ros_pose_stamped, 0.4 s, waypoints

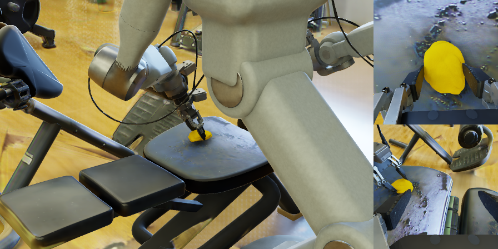R 312 -333 172, 80 21 -56, 28 -96 4, 100. L 385 -160 18, -5 -42 -90, -99 12 -1, 56. Camera -795 776 720, 73 -55 -41, -60 -80 0
right_pose: {position: {x: 0.3124, y: -0.3327, z: 0.1720}, orientation: {x: -0.872, y: -0.135, z: -0.467, w: 0.051}}
right_gripper: {position: 0.1004}
left_pose: {position: {x: 0.3847, y: -0.1597, z: 0.0181}, orientation: {x: 0.646, y: -0.731, z: 0.147, w: 0.162}}
left_gripper: {position: 0.0561}

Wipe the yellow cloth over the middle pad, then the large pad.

left_pose: {position: {x: 0.3134, y: -0.1624, z: 0.0147}, orientation: {x: 0.641, y: -0.736, z: 0.142, w: 0.164}}
left_gripper: {position: 0.0353}
